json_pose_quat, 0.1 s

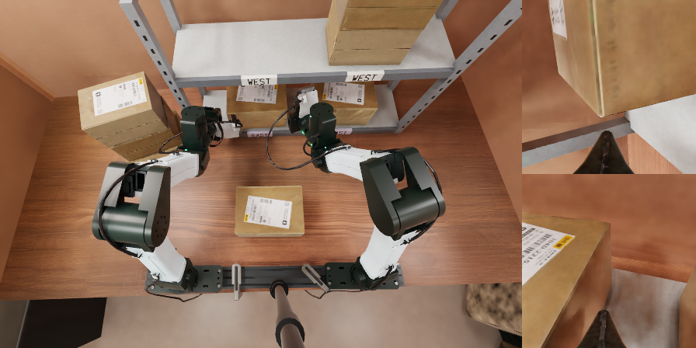R 513 -83 125, 90 30 -32, 30 -95 -4, 0. L 501 167 122, 89 -17 -42, -41 8 -91, 0. Camera 50 10 786, 33 3 -94, -2 -100 -4
{"right": {"position": [0.513, -0.083, 0.125], "rotation": [0.104, -0.804, -0.111, -0.575], "gripper": 0.000}, "left": {"position": [0.501, 0.167, 0.122], "rotation": [0.343, -0.534, 0.652, -0.415], "gripper": 0.000}}

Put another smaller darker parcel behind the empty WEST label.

{"right": {"position": [0.486, -0.110, 0.132], "rotation": [0.022, -0.788, -0.112, -0.605]}, "left": {"position": [0.448, 0.220, 0.142], "rotation": [0.418, -0.598, 0.621, -0.285]}}
